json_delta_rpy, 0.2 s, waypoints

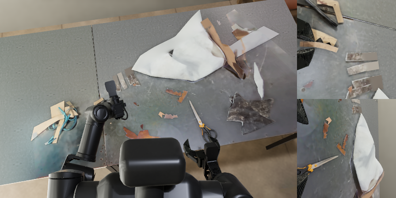R 278 -231 151, 82 10 -56, 12 -99 0, 95. L 476 167 41, 39 12 -91, 27 -96 -1, 15. Camera 1 2 1297, 38 -1 -93, -1 -100 0

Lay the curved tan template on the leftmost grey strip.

{"left": {"position": {"x": 41.0, "y": -7.7, "z": -0.3}, "rotation": {"roll": -0.4, "pitch": 0.1, "yaw": 3.5}, "grip": 0.00}}
